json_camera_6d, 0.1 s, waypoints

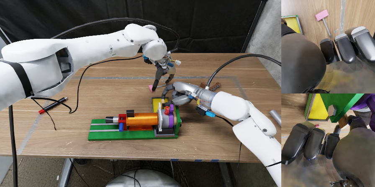R 98 37 678, -60 59 54, -4 66 -75, 21, tips -54 -150 226, -53 -179 225, -27 -140 130, -8 -146 121, 9 -152 116. L 81 -48 765, -48 52 71, 61 -38 69, 95, tips -74 119 217, -78 233 214, -28 152 127, -8 158 118, 9 162 111. Camera 642, -2 -67 -74
{"right": {"position": [0.098, 0.037, 0.678], "rotation": [0.800, 0.470, 0.374, -0.036, 0.660, -0.750], "gripper": 0.021, "thumb": [-0.054, -0.150, 0.226], "index": [-0.053, -0.179, 0.225], "middle": [-0.027, -0.140, 0.130], "ring": [-0.008, -0.146, 0.121], "little": [0.009, -0.152, 0.116]}, "left": {"position": [0.081, -0.048, 0.765], "rotation": [-0.628, -0.766, 0.140, 0.614, -0.376, 0.694], "gripper": 0.095, "thumb": [-0.074, 0.119, 0.217], "index": [-0.078, 0.233, 0.214], "middle": [-0.028, 0.152, 0.127], "ring": [-0.008, 0.158, 0.118], "little": [0.009, 0.162, 0.111]}}

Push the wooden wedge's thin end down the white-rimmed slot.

{"right": {"position": [0.098, 0.040, 0.681], "rotation": [0.800, 0.469, 0.374, -0.034, 0.659, -0.752], "gripper": 0.013, "thumb": [-0.055, -0.150, 0.226], "index": [-0.053, -0.180, 0.226], "middle": [-0.027, -0.140, 0.130], "ring": [-0.008, -0.146, 0.122], "little": [0.009, -0.152, 0.116]}, "left": {"position": [0.081, -0.048, 0.765], "rotation": [-0.631, -0.763, 0.139, 0.612, -0.379, 0.694], "gripper": 0.096, "thumb": [-0.074, 0.120, 0.217], "index": [-0.077, 0.231, 0.215], "middle": [-0.028, 0.152, 0.127], "ring": [-0.009, 0.158, 0.118], "little": [0.009, 0.162, 0.111]}}
